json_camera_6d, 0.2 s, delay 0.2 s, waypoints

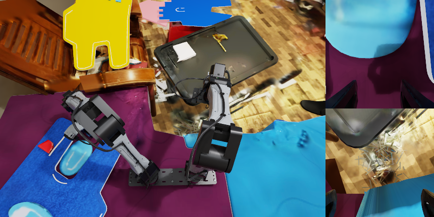R 209 -34 823, 9 18 98, 97 20 -13, 98. L -368 123 855, -17 71 69, -87 -43 23, 50. Camera 838, -2 -48 -88
{"right": {"position": [0.209, -0.034, 0.823], "rotation": [0.214, -0.965, 0.153, 0.973, 0.196, -0.125], "gripper": 0.098}, "left": {"position": [-0.368, 0.123, 0.855], "rotation": [-0.457, 0.561, -0.690, -0.874, -0.427, 0.231], "gripper": 0.050}}

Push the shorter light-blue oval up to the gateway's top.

{"right": {"position": [0.208, -0.034, 0.823], "rotation": [0.214, -0.964, 0.156, 0.973, 0.196, -0.122], "gripper": 0.098}, "left": {"position": [-0.369, 0.138, 0.867], "rotation": [-0.449, 0.539, -0.713, -0.880, -0.404, 0.249], "gripper": 0.050}}
